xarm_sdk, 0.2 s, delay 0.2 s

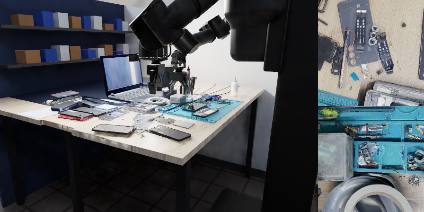R 370 -111 69, 0 1 -100, 100 0 0, 74. L 328 181 135, 0 0 -100, 17 -99 0, 67. Camera -266 1089 352, 52 -82 -26, -84 -54 0
right.set_servo_cartesian([370.1, -111.4, 68.8, 179.9, -0.4, 90.0])
right.set_gripper_position(591)
left.set_servo_cartesian([327.8, 180.7, 135.3, -179.7, 0.1, 9.8])
left.set_gripper_position(531)

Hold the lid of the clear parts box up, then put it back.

right.set_servo_cartesian([368.2, -112.0, 61.4, 180.0, -0.3, 90.1])
right.set_gripper_position(589)
left.set_servo_cartesian([327.9, 180.7, 135.3, -179.7, 0.1, 9.8])
left.set_gripper_position(524)
